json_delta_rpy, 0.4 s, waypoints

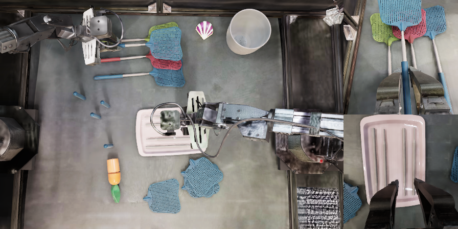R 53 -73 75, -1 34 -94, 100 5 1, 25. L 289 126 62, 4 -70 -71, -100 -5 -1, 11. Camera 0 -9 854, 10 -4 -99, 1 -100 4

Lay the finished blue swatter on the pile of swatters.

{"right": {"position": {"x": 0.0, "y": 0.0, "z": 0.1}, "rotation": {"roll": 0.0, "pitch": 0.0, "yaw": -0.1}, "grip": 0.39}, "left": {"position": {"x": 10.0, "y": 0.8, "z": -11.9}, "rotation": {"roll": -0.3, "pitch": 0.6, "yaw": 0.6}, "grip": 0.00}}
